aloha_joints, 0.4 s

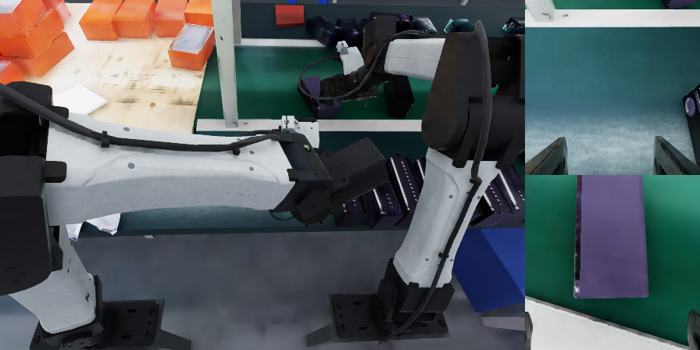R joints -3 120 90 -27 -11 -16, 529 -252 82, 55 17 -82, 29 -96 0, 98. L joints -72 106 79 -43 -45 -63, 241 -86 140, 75 -1 -66, -1 -100 1, 55. Camera -64 -7 563, 57 -5 -82, -4 -100 3
[-1.257, 1.844, 1.384, -0.752, -0.791, -1.099, 0.56, -0.051, 2.098, 1.579, -0.465, -0.198, -0.283, 0.99]

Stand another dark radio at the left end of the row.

[-1.257, 1.844, 1.384, -0.752, -0.791, -1.099, 0.57, -0.041, 2.168, 1.593, -0.395, -0.190, -0.275, 1.00]
